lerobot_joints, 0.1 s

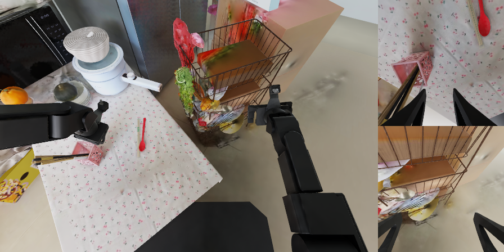R joints -6 8 0 -85 0 1 35, 606 -261 209, 83 -7 -56, 1 -99 14, 99. L joints 60 -54 -105 92 79 31 -52, 483 358 188, 4 15 -99, -28 -95 -16, 37. Torso joints 180. Base. Camera 218 27 733, 50 0 -86, 0 -100 0
{"right_j1.pos": -5.8, "right_j2.pos": 7.7, "right_j3.pos": 0.4, "right_j4.pos": -85.1, "right_j5.pos": 0.4, "right_j6.pos": 0.8, "right_j7.pos": 35.1, "right_grip.pos": 99, "left_j1.pos": 59.5, "left_j2.pos": -54.2, "left_j3.pos": -104.9, "left_j4.pos": 92.1, "left_j5.pos": 79.3, "left_j6.pos": 30.9, "left_j7.pos": -52.1, "left_grip.pos": 37, "t1.pos": 180.0, "forward.pos": 0.0, "left.pos": 0.0, "turn_left.pos": 0.0}

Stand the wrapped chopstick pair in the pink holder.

{"right_j1.pos": -5.8, "right_j2.pos": 7.7, "right_j3.pos": 0.4, "right_j4.pos": -85.1, "right_j5.pos": 0.4, "right_j6.pos": 0.8, "right_j7.pos": 35.1, "right_grip.pos": 99, "left_j1.pos": 55.5, "left_j2.pos": -52.3, "left_j3.pos": -102.8, "left_j4.pos": 92.6, "left_j5.pos": 79.9, "left_j6.pos": 35.2, "left_j7.pos": -46.3, "left_grip.pos": 39, "t1.pos": 180.0, "forward.pos": 0.0, "left.pos": 0.0, "turn_left.pos": 0.0}
